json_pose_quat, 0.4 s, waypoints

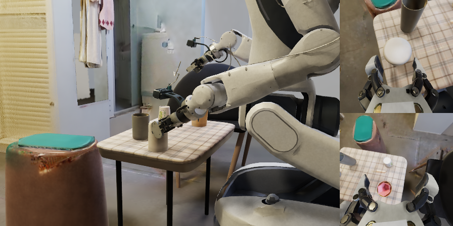R 452 -228 260, 79 15 -60, 18 -98 -2, 126. L 356 250 79, 79 -22 -57, -26 -97 1, 85. Camera -102 1144 343, 42 -88 -20, -90 -43 1
{"right": {"position": [0.452, -0.228, 0.260], "rotation": [0.048, -0.891, -0.076, -0.445], "gripper": 0.126}, "left": {"position": [0.356, 0.250, 0.079], "rotation": [0.066, 0.880, -0.111, 0.458], "gripper": 0.085}}

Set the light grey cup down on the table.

{"left": {"position": [0.372, 0.245, 0.068], "rotation": [0.066, 0.879, -0.111, 0.458], "gripper": 0.081}}
